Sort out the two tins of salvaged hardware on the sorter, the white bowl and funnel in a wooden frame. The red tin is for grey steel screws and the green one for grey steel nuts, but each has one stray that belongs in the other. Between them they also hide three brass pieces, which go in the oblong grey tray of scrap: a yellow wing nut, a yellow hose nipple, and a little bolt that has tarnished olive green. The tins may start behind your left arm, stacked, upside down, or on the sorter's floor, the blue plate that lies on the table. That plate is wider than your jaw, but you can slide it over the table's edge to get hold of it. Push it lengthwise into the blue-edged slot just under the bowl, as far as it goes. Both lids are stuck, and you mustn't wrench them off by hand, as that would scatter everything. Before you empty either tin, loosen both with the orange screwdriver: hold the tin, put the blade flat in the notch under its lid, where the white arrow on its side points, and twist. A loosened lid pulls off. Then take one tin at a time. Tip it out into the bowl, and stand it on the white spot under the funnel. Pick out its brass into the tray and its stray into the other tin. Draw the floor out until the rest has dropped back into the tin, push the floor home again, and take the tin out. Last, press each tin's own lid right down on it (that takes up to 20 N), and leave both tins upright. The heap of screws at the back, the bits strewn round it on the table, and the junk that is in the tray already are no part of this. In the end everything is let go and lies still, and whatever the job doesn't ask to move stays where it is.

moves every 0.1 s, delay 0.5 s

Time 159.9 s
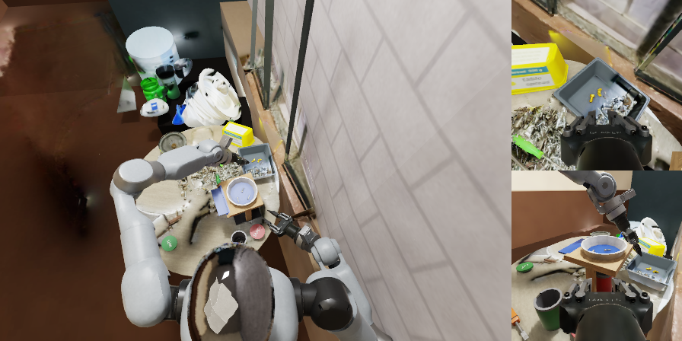C563 R509774342430541559565501576037e596744216 L490796416550581530575476439024e401685336

R499502499 L476490478494497489500
Re508494503 L475491478494496489500
Re510493504 L475492477494496490500
L476491476494497490500
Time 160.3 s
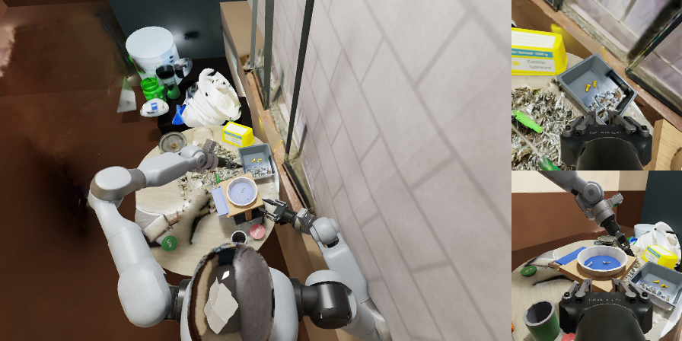C563 R504769353424541551556500583037e599751233 L481792407562574527573459445024e387685328

L475491477494497489500
L474492478493496489500
L474493477493496490500
Re509494504 L475492477494497490500
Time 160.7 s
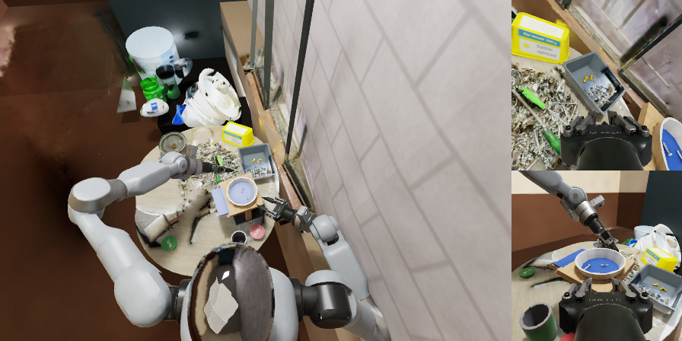C563 R504769354424540551556500583037e600751236 L472788400571566525568446451024e376685320

Re511492505 L476492477494497490500
L475493478493496490500
L479493477493496489500
L482495476493496488500
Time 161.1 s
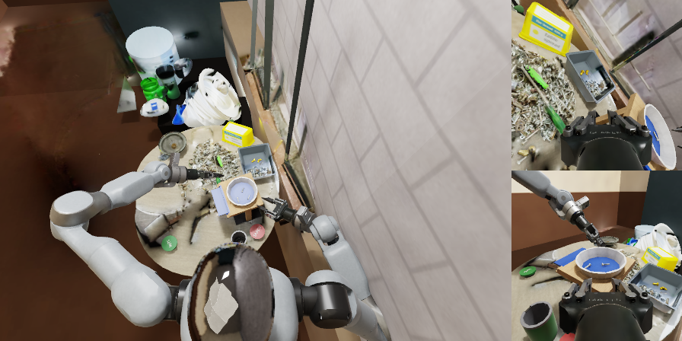C563 R504769354424541550555500583037e602750236 L460782390580554524559430461024e365687308

L488497474492496487500
Re509493505 L492499474492496487500
Re510492505 L499501472492496487500
L503502472491495486500
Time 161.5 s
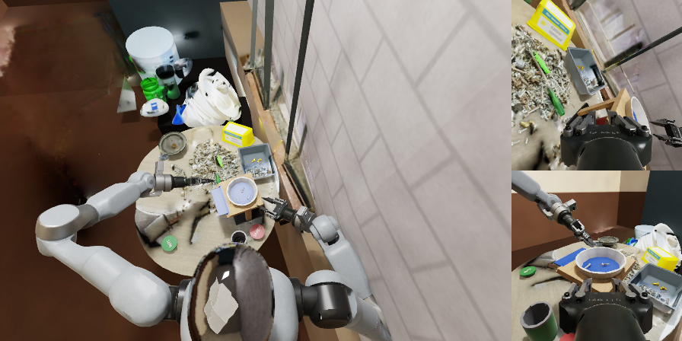C563 R504769354424541550555500583037e605748237 L451778381587543525549418470024e359688298

L507502472491496486500
L508504475493497488500
Re507494504 L508503480495497490500
Re508493505 L505503488497499495500
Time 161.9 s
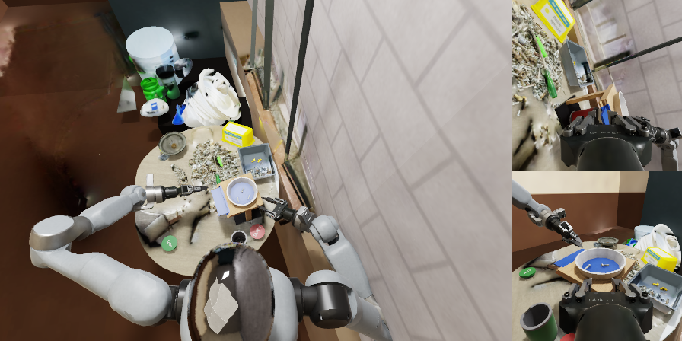C563 R504769354424540551556500583037e606747238 L447776372592529526535408480024e356690292

L505502490497499496500
L505500491497498495500
L506502489497499495500
L505501491497500496500
